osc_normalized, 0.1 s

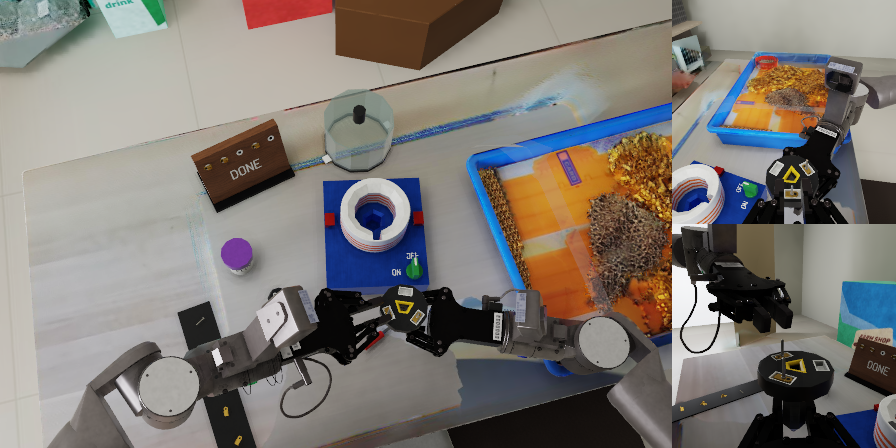R 310 -111 163, 45 90 0, 90 -45 -1, 20. L 308 -76 241, 7 -96 -28, -100 -7 0, 15. Camera 160 26 985, 34 -11 -93, -31 -95 0

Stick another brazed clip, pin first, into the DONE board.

[0.000, 0.000, 0.000, 0.000, 0.000, 0.000, 1.00, 0.001, -0.013, -0.012, 0.000, 0.000, 0.000, 0.54]
